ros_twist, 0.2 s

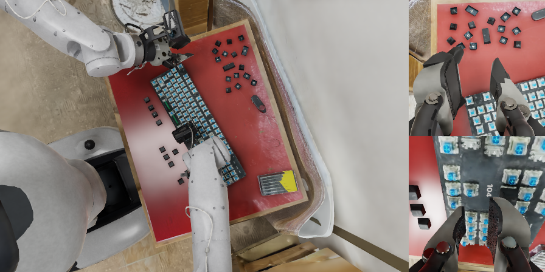R 392 -51 56, 1 -1 -100, 99 16 0, 20. L 460 248 212, 82 -11 -57, -12 -99 1, 23. Camera 383 -48 1068, 3 7 -100, 92 -40 0

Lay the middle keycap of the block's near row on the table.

right_twist: {linear: {x: 0.103, y: 0.024, z: -0.012}, angular: {x: 0.00, y: 0.00, z: 0.00}}
right_gripper: {position: 0.019}
left_twist: {linear: {x: 0.000, y: 0.000, z: 0.000}, angular: {x: 0.00, y: 0.00, z: 0.00}}
left_gripper: {position: 0.023}
